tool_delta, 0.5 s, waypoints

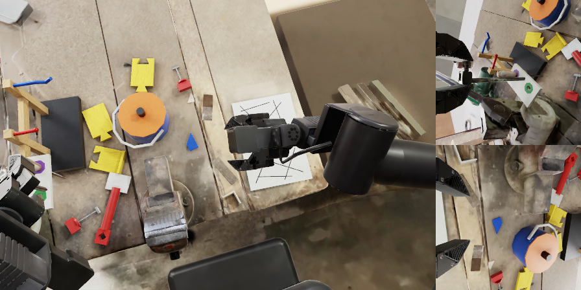R 31 808 208, -54 83 13, -10 -22 97, 70. L -341 574 102, -47 70 53, -72 5 -69, 38. Camera 890, 0 97 25, 100 0 0

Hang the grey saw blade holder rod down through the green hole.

R481501522516481500499 L494514502499497502462
